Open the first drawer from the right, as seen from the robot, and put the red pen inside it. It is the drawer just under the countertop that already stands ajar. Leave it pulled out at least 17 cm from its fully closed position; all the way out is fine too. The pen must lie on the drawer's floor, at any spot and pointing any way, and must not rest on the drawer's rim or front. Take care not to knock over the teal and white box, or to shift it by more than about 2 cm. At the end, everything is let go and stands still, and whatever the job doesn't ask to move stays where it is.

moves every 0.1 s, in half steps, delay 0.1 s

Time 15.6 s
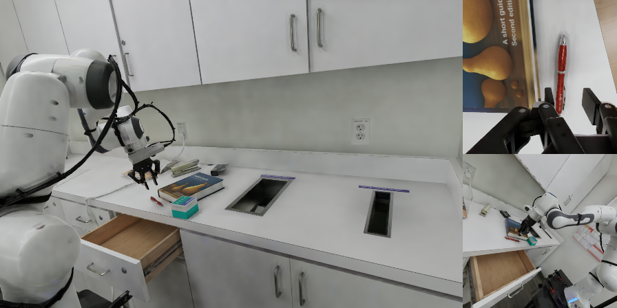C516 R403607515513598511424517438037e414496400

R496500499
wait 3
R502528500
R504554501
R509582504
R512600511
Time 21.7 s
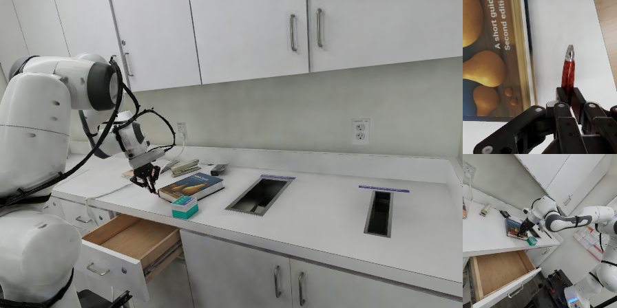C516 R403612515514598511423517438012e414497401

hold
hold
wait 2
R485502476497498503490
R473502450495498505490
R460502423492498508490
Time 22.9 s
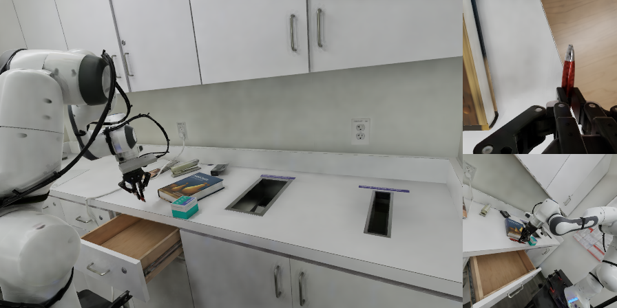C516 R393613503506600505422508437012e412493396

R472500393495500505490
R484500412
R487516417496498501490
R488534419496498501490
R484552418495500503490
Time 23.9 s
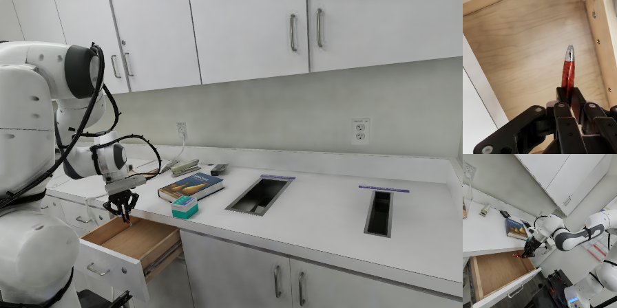C516 R384628482499600500423499436012e409490392

R506584491
R506594493
R504576493
R503580495
R506582499
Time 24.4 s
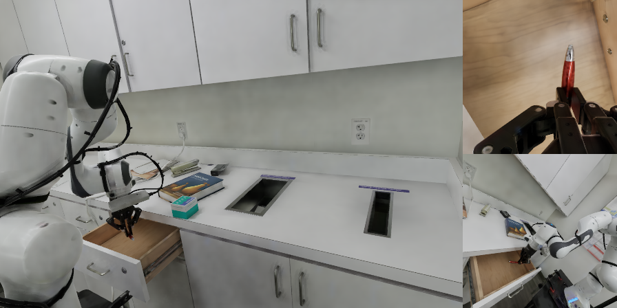C516 R384642480499600500423499437012e412497401

R507584504
R505588503
R503590503
R503578503
R505566505
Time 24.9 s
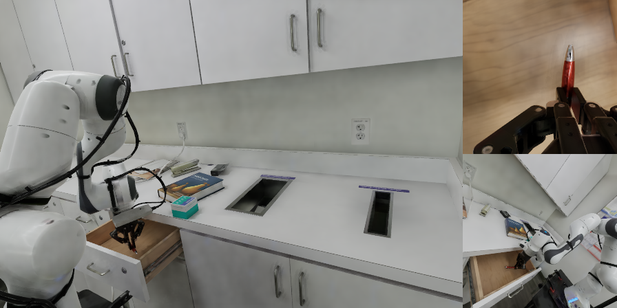C516 R384657480499600499423499437012e413504410

R505548505
R507534506
R507518506501500496524
R505508503501500496524
R506504501501500496524
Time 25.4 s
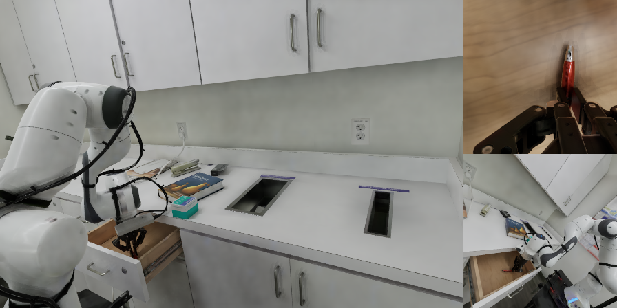C516 R384665480499600499423498437017e412510415

R506502499501500496515
R507502497501500496506
R507502497
R507502497
R505502497
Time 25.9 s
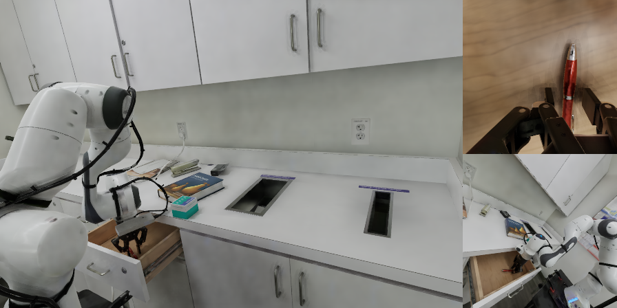C516 R384665481499600499423499437037e412510415

hold
hold
hold
hold
R500476500
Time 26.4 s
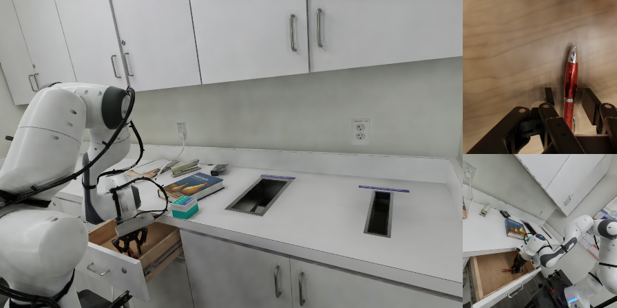C516 R384665480500600499422500437037e412510415

R500454500
R500416498
R499380494
R504354484
R507338477
R509336469
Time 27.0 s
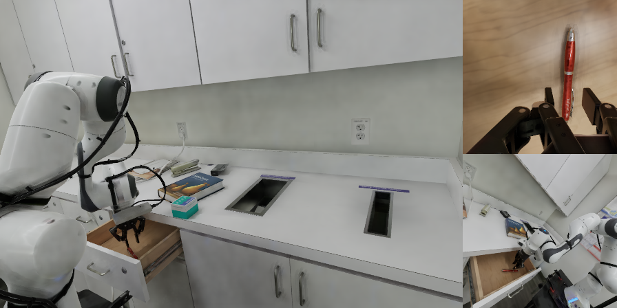C516 R383652484499600502421501438037e412503408

R510338465494496499500
R509356463494496499500
R509374463494496499500
R509416463494496499500
R506454464494496499500
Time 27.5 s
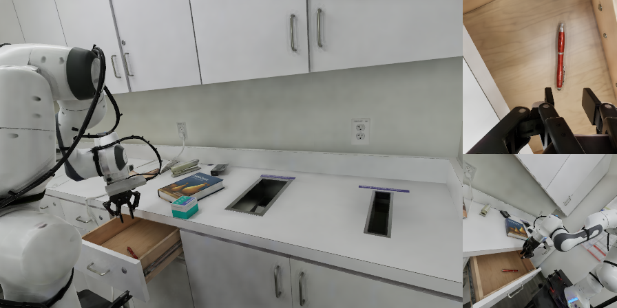C516 R384625485500600502421501438037e409490392

R506482466494496501500
R503496470493496503500
R502498474493496503500
R501496478495496503500
R500494482
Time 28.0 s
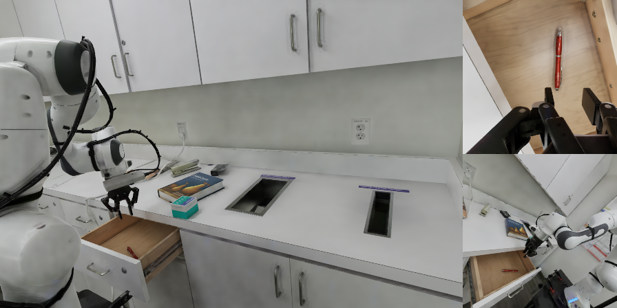C516 R384622483501600501422501438037e407488388

R501494486
R500494492
R501496496
hold
hold
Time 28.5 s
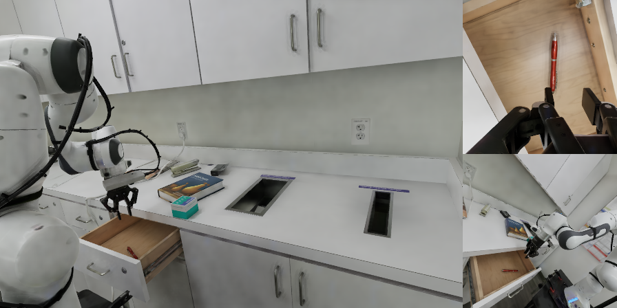C516 R384621480500600500423500437037e407487386

hold
hold
hold
hold
hold
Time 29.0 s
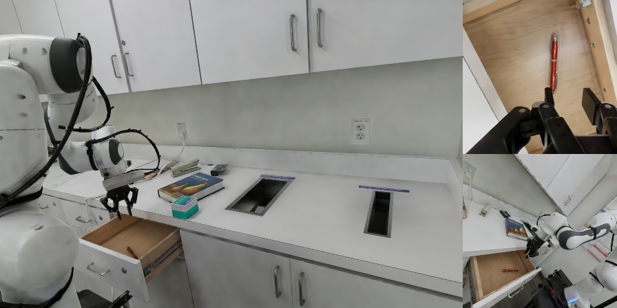C516 R385621480500600500423500437037e406487386

hold
hold
hold
hold
hold
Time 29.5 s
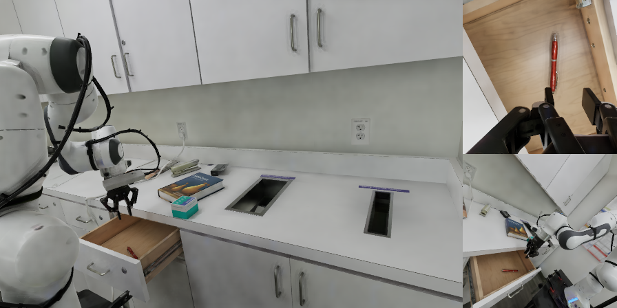C516 R385621480500600500423500437037e406487386

hold
hold
hold
hold
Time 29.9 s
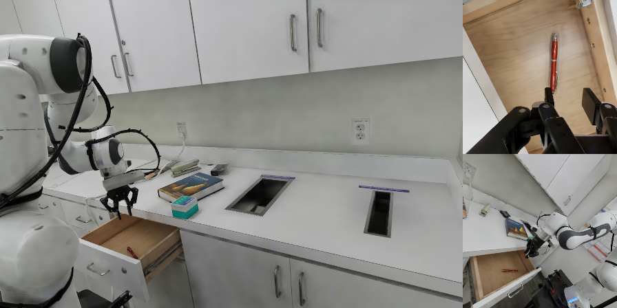C516 R385621480500600500423500437037e406487386

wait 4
R499500504
R499500504
R499500504
R499500504
done
